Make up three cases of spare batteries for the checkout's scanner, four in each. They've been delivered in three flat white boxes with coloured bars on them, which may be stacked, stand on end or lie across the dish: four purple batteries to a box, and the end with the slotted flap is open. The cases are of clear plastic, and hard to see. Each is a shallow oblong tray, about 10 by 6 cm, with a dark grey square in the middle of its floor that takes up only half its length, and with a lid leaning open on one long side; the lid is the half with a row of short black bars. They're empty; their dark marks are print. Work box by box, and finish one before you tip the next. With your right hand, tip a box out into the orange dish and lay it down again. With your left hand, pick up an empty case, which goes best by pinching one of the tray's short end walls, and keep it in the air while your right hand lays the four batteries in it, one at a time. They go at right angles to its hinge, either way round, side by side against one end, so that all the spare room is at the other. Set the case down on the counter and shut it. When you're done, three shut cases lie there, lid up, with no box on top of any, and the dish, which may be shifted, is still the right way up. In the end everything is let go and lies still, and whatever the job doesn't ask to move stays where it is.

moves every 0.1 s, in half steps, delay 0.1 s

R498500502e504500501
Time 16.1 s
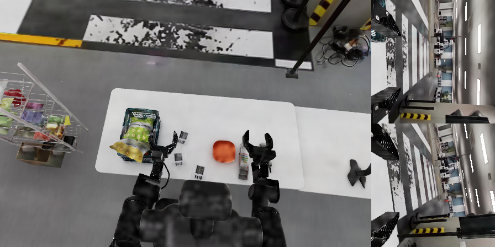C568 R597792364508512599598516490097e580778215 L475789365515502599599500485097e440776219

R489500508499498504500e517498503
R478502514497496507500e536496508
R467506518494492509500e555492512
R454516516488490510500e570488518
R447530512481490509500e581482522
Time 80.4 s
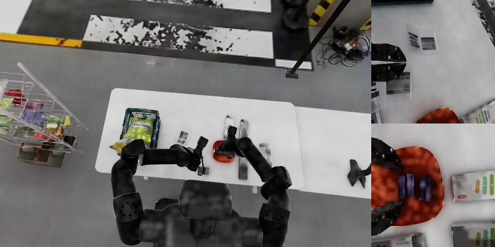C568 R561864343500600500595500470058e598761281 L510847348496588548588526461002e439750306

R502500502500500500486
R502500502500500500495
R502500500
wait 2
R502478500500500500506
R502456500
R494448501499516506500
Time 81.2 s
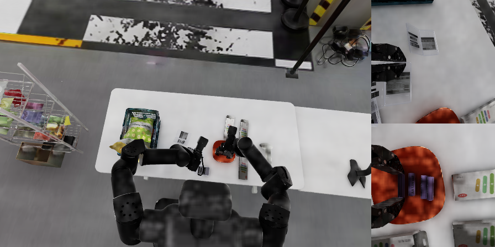C568 R562860343500600500595500470048e599762280 L510847348496588548588526461002e439750306

R487450496496530513500
R479472487491546520500
R475488484488560524500
R470496479485570529500
R467494477486576533500
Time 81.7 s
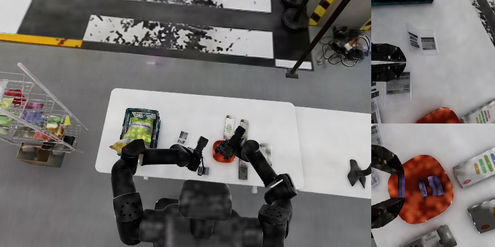C568 R555853341480598496571512431048e602766270 L510847348496588548588526461002e439750306

R466494478486578533500
R465494476486578533500
R461492477486576535500e492530420
R461492477484578535500e481528418
R469492477485570529500
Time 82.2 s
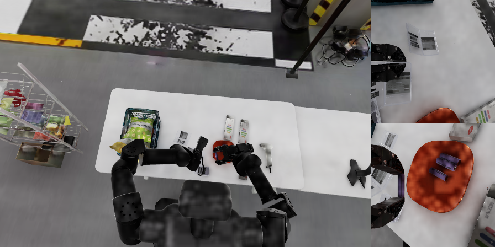C568 R546850337452588509504512401048e599774251 L510847348496588548588526461002e439750306

R466492480487566529500
R471492485490554524500
R475494486491542520500
R469498499496524511500
R459504511497510505500
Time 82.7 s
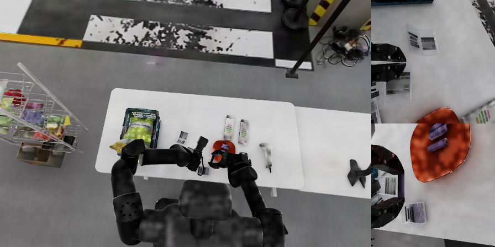C568 R539849334444579524461501408048e591779238 L510847348496588548588526461002e439750306

R472502511
R489498506e504498509
Re511498502
hold
hold
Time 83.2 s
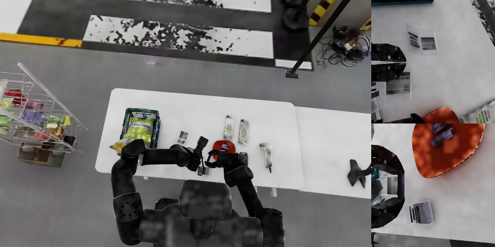C568 R535850335444579524460499408048e587780240 L510847348496588548588526461002e439750306

hold
R485498509
R468496514
R451496519
R447498522
R464508515e499498527
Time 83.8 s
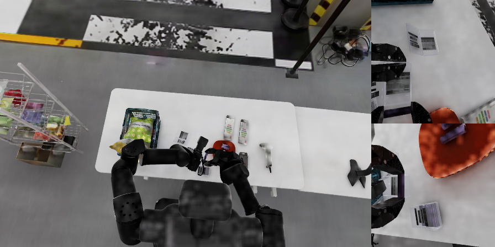C568 R528849339444579525460500408048e585780243 L510847348496588548588526461002e439750306

R483518505e512496520
R502520498
R500508498
hold
hold
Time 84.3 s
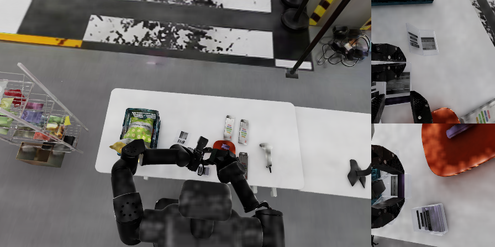C568 R525851340444579525460500408048e585780246 L510847348496588548588526461002e439750306

hold
hold
R500502500500500500514
R502502500500502500508
R502500500500500500505
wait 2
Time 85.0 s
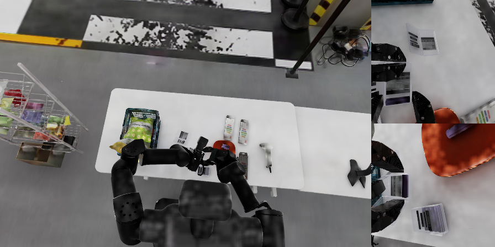C568 R526851340444579524460500408056e585780245 L510847348496588548588526461002e439750306

hold
R517488493
R534476486
R561490479501492496500
R573506477504482491500
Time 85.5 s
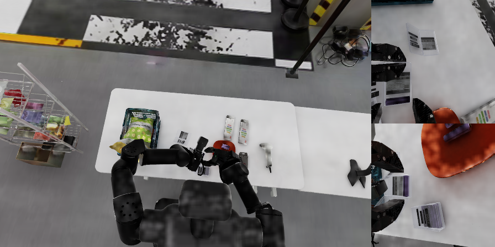C568 R531848337443579523462500407056e590778246 L510847348496588548588526461002e439750306

R566514492509462480500
R548514508511446472500
R541508525514432467500
R546510528516426465500
R550510532518424462500
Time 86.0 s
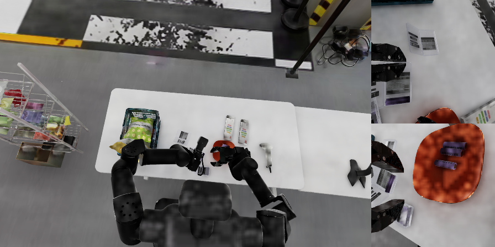C568 R544851338456589507514514402056e602772256 L510847348496588548588526461002e439750306

R552510527518422462500
R550510528518422462504
R552510529517424460500
R547508526516428465505
R541506525514434467500
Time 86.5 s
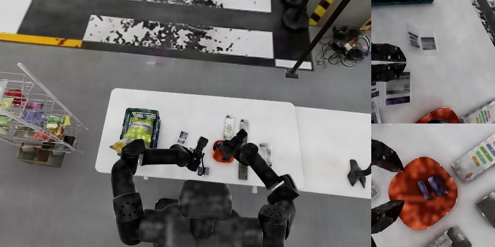C568 R556854344486599501577512438060e605762274 L510847348496588548588526461002e439750306

R532506521511446474500
R522504518509456480500
R519502513505470485500
R512500508504480489500
R503502506503490495500
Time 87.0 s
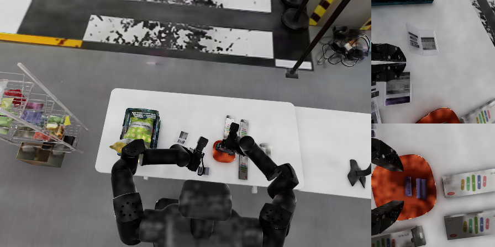C568 R562855348502600506595500469061e604757282 L510847348496588548588526461002e439750306

R498502502
hold
hold
R500514500500504500500
R500530502500506500500
R500536498
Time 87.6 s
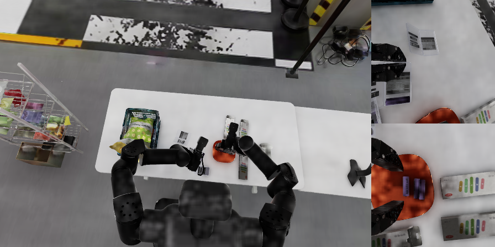C568 R562858349502600507595501468061e603757282 L510847348496588548588526461002e439750306

R499534496500504498500
R501530496
R499528496
R501516496498500500483
R500506498498500500483
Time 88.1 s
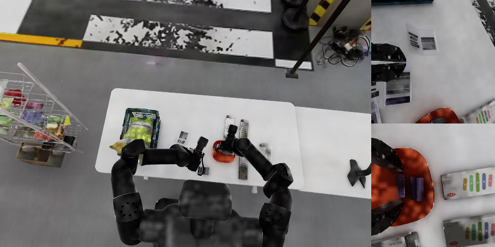C568 R562864348502600507594500466058e599759283 L510847348496588548588526461002e439750306

R500500500500500500487
R498500500500500500495
hold
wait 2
R498478500500500500506
R498458500
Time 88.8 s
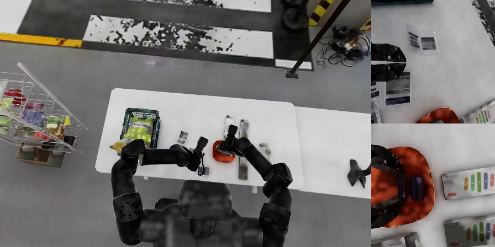C568 R562863347503600506594499467049e600759282 L510847348496588548588526461002e439750306

R490448502499514508500
R483448497496526513500
R470468489491542520500
R459484487489556528500
R452494480488566533500
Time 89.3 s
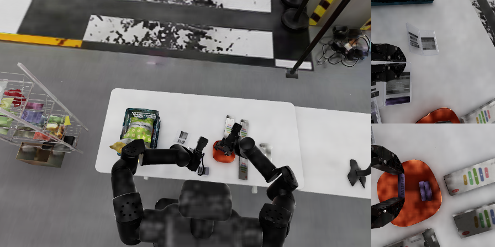C568 R556853346489599502580509441049e603761276 L510847348496588548588526461002e439750306

R446492481486572535500
R443492478484574535500
R441490478484574535500
R441490478484574537500
R442490480484574537500
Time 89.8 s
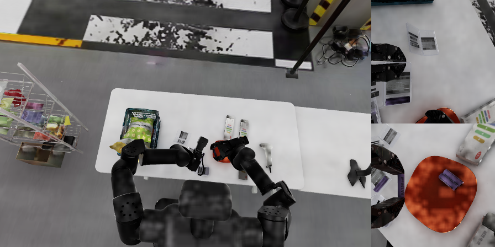C568 R542851342461592506521515403049e599771262 L510847348496588548588526461002e439750306

R445490479486570535500
R448490481486564533500
R458492483487554529500
R465492488490546522500
R456494502494528513500
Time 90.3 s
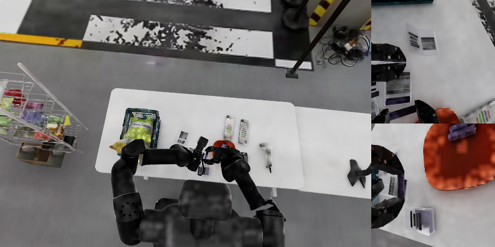C568 R530849339445581522465502406049e589779248 L510847348496588548588526461002e439750306

R438496515497514509500
R455504518501506504500
R474514513e500496522
R495512505e513496518
R505504503
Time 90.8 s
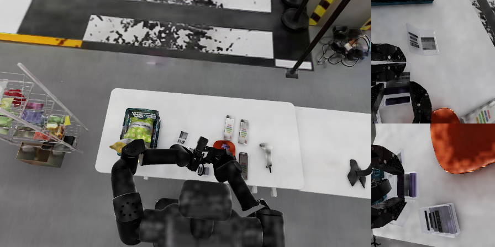C568 R521850342443578525459500409049e583780248 L510847348496588548588526461002e439750306

R504502501
hold
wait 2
R502500502500500500514
R502500500500500500508
R502500500500500500505
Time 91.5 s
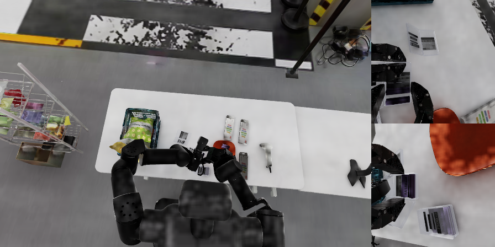C568 R521850342444579525459500409056e584780249 L510847348496588548588526461002e439750306

hold
hold
hold
R517486493
R536474483
R574494472501496496500
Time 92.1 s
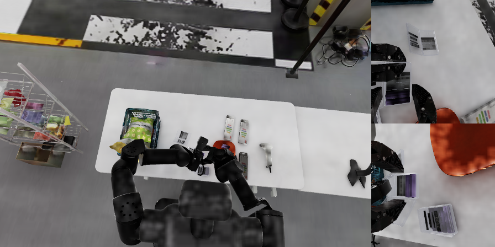C568 R524847340443579525460500408056e587779248 L510847348496588548588526461002e439750306

R599516462501492494500
R588522482505472483500
R556514508510452474500
R544508533516436467500
R551510537517426460500
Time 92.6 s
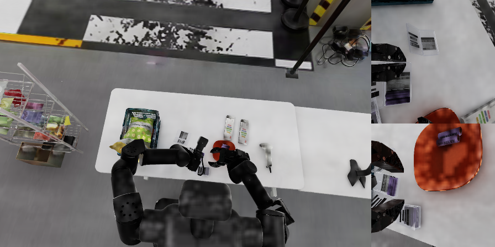C568 R541851338451586513492511401056e600773252 L510847348496588548588526461002e439750306

R558512538519422458500
R556510541519422458500
R558510538517422458500
R558508540517422458500
R558508538517428460505
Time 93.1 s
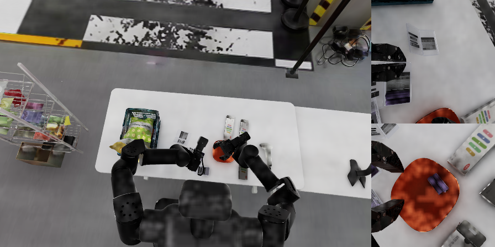C568 R555854346480598503564515425056e605763272 L510847348496588548588526461002e439750306

R551508535516432463505
R538506530513444469505
R527502526510456476500
R519502515507470484500
R512502510504480489500
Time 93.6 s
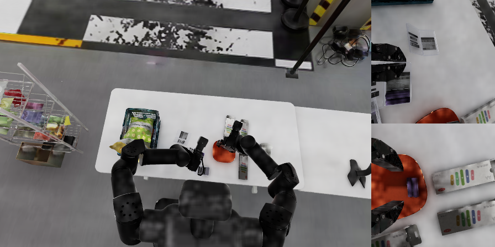C568 R565855353502599510593502462062e604756282 L510847348496588548588526461002e439750306

R507502505503490493500
hold
hold
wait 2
R498514500
R498530500
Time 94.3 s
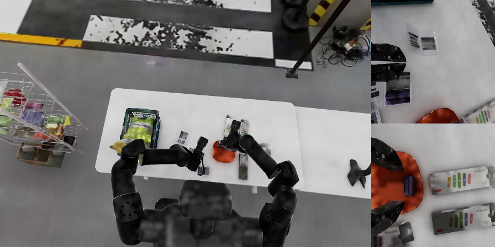C568 R566856354504599512594500467062e603756284 L510847348496588548588526461002e439750306

R502536498498502500500
R504534497
R502528498
R500524498
R500514500500500500482
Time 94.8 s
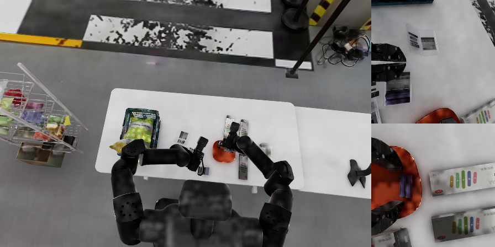C568 R566864354504599511594500466062e600757285 L510847348496588548588526461002e439750306

R502506500500500500482
R500500500500500500486
R502500500500500500495
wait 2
R502500500500500500506
R502480500
R500458500
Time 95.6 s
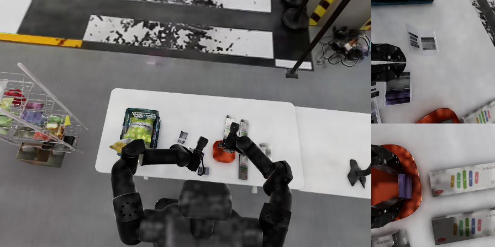C568 R566863353504599511594500466048e600757284 L510847348496588548588526461002e439750306

R485448497497514507500
R472446493494526513500
R457466485492542524500
R448484483489556530500
R440494472484566535500
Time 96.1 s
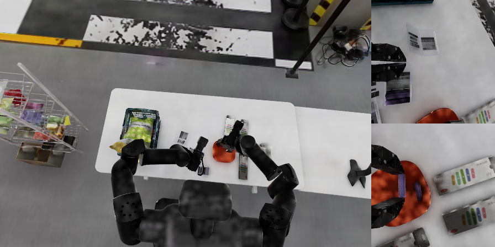C568 R559853351492600506579510440048e603760279 L510847348496588548588526461002e439750306

R432490472484570537500
R428490470485572539500
R426490471483572540500
R426490471483572540500
R426486471485572541500
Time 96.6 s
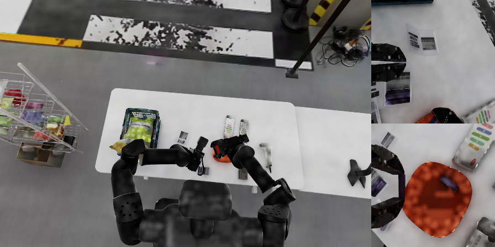C568 R542850346463592507520516403048e599770264 L510847348496588548588526461002e439750306

R432488472485568539500
R438490473484564535500
R447490479487554529500
R454492480489544526500
R447494497493528518500
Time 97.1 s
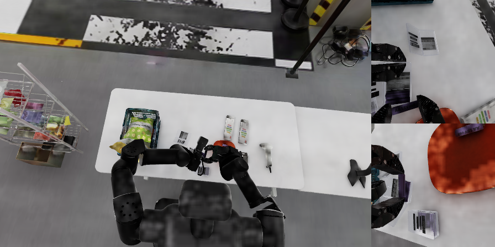C568 R529848341446582521469504405048e590778251 L510847348496588548588526461002e439750306

R437496511496516509500
R450504517499506504500
R470514512
R491512504e507496515
R492502501e512496510
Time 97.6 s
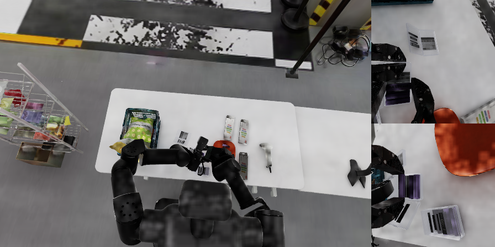C568 R518849343443579525459499409048e581780250 L510847348496588548588526461002e439750306

hold
hold
hold
hold
R500500500500500500514
R500500500500500500508
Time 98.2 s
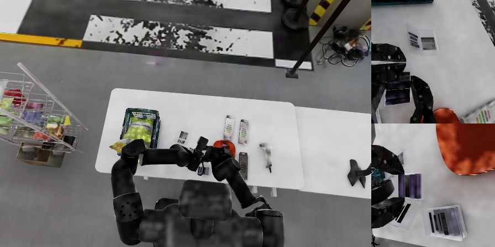C568 R518849343444579525459499409050e582780251 L510847348496588548588526461002e439750306

R500500500500500500505
hold
hold
hold
R515488493
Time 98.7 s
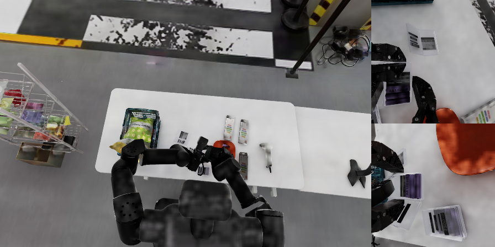C568 R518849343444579525459499409056e584780250 L510847348496588548588526461002e439750306

R530478486
R566492472
R592510459
R594522471502484489500
R576518490507468482500
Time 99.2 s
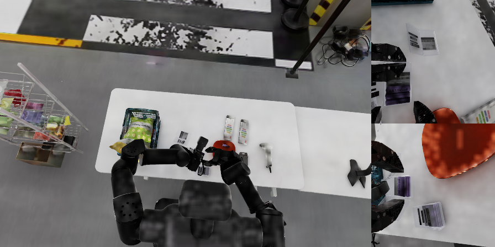C568 R534849336444580522464500407056e593777247 L510847348496588548588526461002e439750306

R560512518513452473500
R552512527514442467500
R548508538516432465500
R552508541516428463500
R556508543517428460500
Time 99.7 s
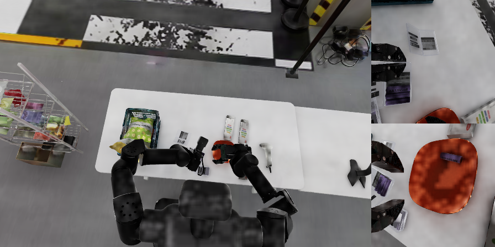C568 R547852342460592507520516403056e604769261 L510847348496588548588526461002e439750306

R554508543518430462500
R554508541516430463504
R556508541515430461500
R549506538514436465500
R539506534513440469500
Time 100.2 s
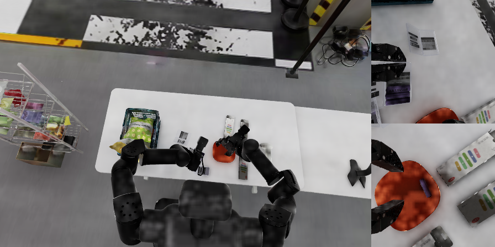C568 R561854352490599505577511437059e604759278 L510847348496588548588526461002e439750306

R534504528510452474500
R524502522509460480500
R515502516506472487500
R510502508504482489500
R503502504501492496500
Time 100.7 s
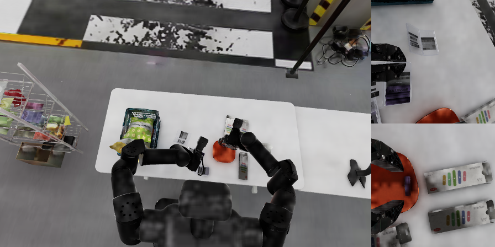C568 R568855357504599511593500464060e603754286 L510847348496588548588526461002e439750306

R496500499
R496500501
R496500501
R496500499
R494500499
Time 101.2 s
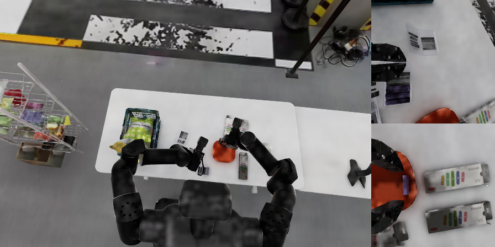C568 R568855357504599511594500465060e602754286 L510847348496588548588526461002e439750306

R496500499
hold
hold
hold
R500514500500498500500
R500530500
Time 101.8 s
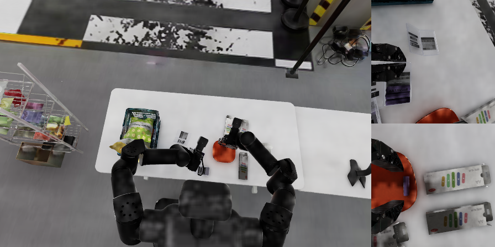C568 R567856357503599511594501466060e601754287 L510847348496588548588526461002e439750306

R502534500500498498495
R502532500500498498495
R502526502
R502524500
R502512502500500500489
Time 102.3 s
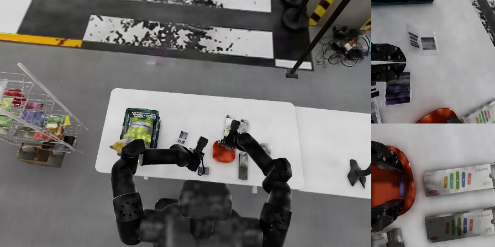C568 R567864357504599511595500467055e598755288 L510847348496588548588526461002e439750306

R502504502500500500489
R504500501502500500491
hold
hold
hold
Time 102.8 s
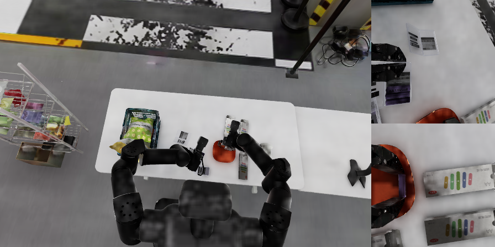C568 R567864357504599512595500468048e598755288 L510847348496588548588526461002e439750306

R504480501500500500506
R502458502
R486446499497514507500
R468444494495526515500
R452464484492544524500
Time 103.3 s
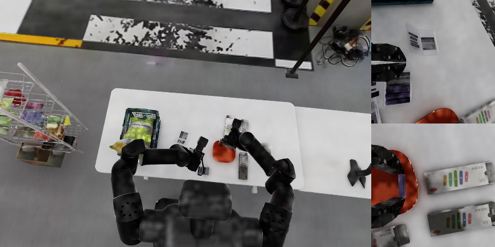C568 R565855356501600509591503459048e601756285 L510847348496588548588526461002e439750306

R445482479489556530500
R432490470486564535500
R429488468484570537500
R425488467483574540500
R423488467483574540500
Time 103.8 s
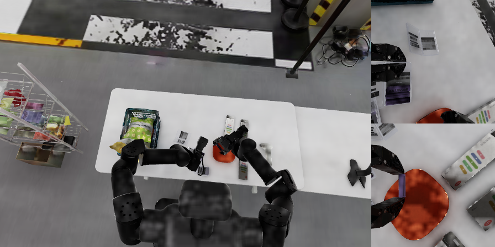C568 R549851350474596504548517414048e601764273 L510847348496588548588526461002e439750306

R421486467485572539500
R419484468485572539500
R425486467484568537500
R430486470484564537500e441546419
R443488476487554531500e443536429
